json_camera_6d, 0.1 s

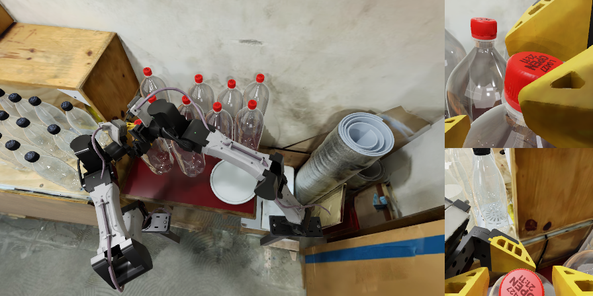R -277 -84 689, -85 -21 49, 45 -78 43, 46. L -282 -59 737, 62 -63 47, 78 47 -40, 72. Camera 913, 1 -49 -87
{"right": {"position": [-0.277, -0.084, 0.689], "rotation": [-0.292, -0.583, -0.758, 0.447, -0.784, 0.430], "gripper": 0.046}, "left": {"position": [-0.282, -0.059, 0.737], "rotation": [-0.035, -0.616, -0.787, 0.783, 0.473, -0.405], "gripper": 0.072}}

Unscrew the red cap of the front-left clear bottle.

{"right": {"position": [-0.277, -0.086, 0.686], "rotation": [-0.284, -0.584, -0.761, 0.447, -0.782, 0.434], "gripper": 0.040}, "left": {"position": [-0.283, -0.057, 0.743], "rotation": [-0.047, -0.638, -0.768, 0.791, 0.446, -0.419], "gripper": 0.069}}
